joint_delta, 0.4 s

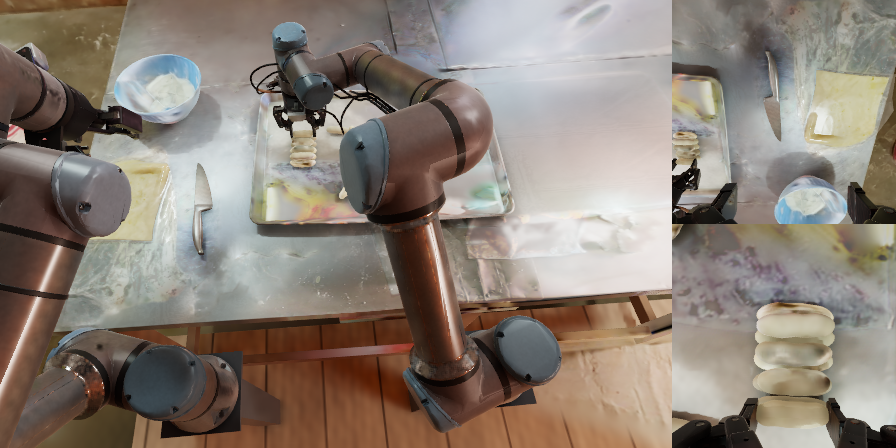R joints 109 -47 72 -114 -90 23, 659 62 44, 0 -1 -100, 6 100 -1, 58. L joints 72 -126 113 -102 -81 -14, 373 371 405, 46 2 -89, 1 100 3, 87. Camera -108 19 927, 47 -3 -88, -8 -100 -1

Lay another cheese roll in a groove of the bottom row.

R501501507490500502460 L500500500500500500501
